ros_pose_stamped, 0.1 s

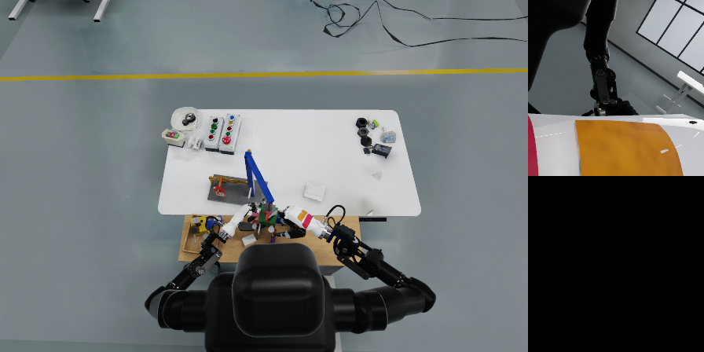R 265 -17 265, -40 91 -12, 77 41 49, 50, tips -71 104 182, -80 180 200, -69 120 144, -87 119 134, -108 124 126. L 332 15 158, -17 -97 16, 99 -17 2, 63, tips -1 128 174, 1 211 182, 17 144 132, 32 153 122, 53 161 116. Camera -15 8 1237, 44 1 -90, 1 -100 -1
right_pose: {position: {x: 0.2652, y: -0.0165, z: 0.2646}, orientation: {x: -0.236, y: -0.711, z: -0.491, w: 0.444}}
right_gripper: {position: 0.0498}
right_thumb: {thumb_x: -0.0714, thumb_y: 0.1043, thumb_z: 0.1816}
right_index: {index_x: -0.0800, index_y: 0.1799, index_z: 0.2004}
right_middle: {middle_x: -0.0691, middle_y: 0.1198, middle_z: 0.1445}
right_ring: {ring_x: -0.0870, ring_y: 0.1193, ring_z: 0.1340}
right_little: {little_x: -0.1079, little_y: 0.1242, little_z: 0.1265}
left_pose: {position: {x: 0.3320, y: 0.0146, z: 0.1578}, orientation: {x: 0.503, y: 0.412, z: -0.576, w: 0.496}}
left_gripper: {position: 0.0634}
left_thumb: {thumb_x: -0.0011, thumb_y: 0.1284, thumb_z: 0.1740}
left_index: {index_x: 0.0012, index_y: 0.2114, index_z: 0.1817}
left_middle: {middle_x: 0.0166, middle_y: 0.1436, middle_z: 0.1317}
left_ring: {ring_x: 0.0323, ring_y: 0.1527, ring_z: 0.1223}
left_little: {little_x: 0.0532, little_y: 0.1613, little_z: 0.1161}

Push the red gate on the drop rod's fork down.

right_pose: {position: {x: 0.2652, y: -0.0165, z: 0.2571}, orientation: {x: -0.239, y: -0.710, z: -0.490, w: 0.446}}
right_gripper: {position: 0.0554}
right_thumb: {thumb_x: -0.0714, thumb_y: 0.1048, thumb_z: 0.1816}
right_index: {index_x: -0.0800, index_y: 0.1798, index_z: 0.2005}
left_pose: {position: {x: 0.3321, y: 0.0147, z: 0.1577}, orientation: {x: 0.502, y: 0.412, z: -0.576, w: 0.497}}
left_gripper: {position: 0.0483}
left_thumb: {thumb_x: -0.0011, thumb_y: 0.1278, thumb_z: 0.1741}
